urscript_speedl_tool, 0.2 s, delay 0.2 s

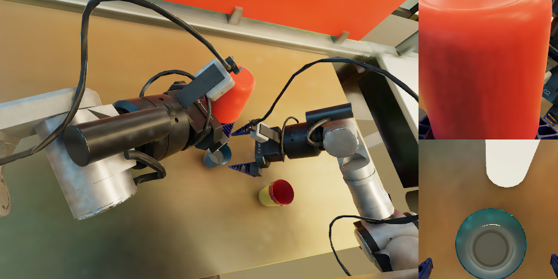R 273 589 257, -66 75 8, 12 0 99, 103. L 149 372 247, 73 38 57, 62 -1 -78, 72. Camera 716, 29 86 41, 95 -32 0

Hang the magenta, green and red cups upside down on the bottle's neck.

speedl(in_tool([0.000, 0.000, 0.000, 0.00, 0.00, 0.00]), a=5) # right
rq_move(0) # right
speedl(in_tool([0.024, -0.149, 0.021, 0.00, 0.00, 0.00]), a=5) # left
rq_move(176) # left
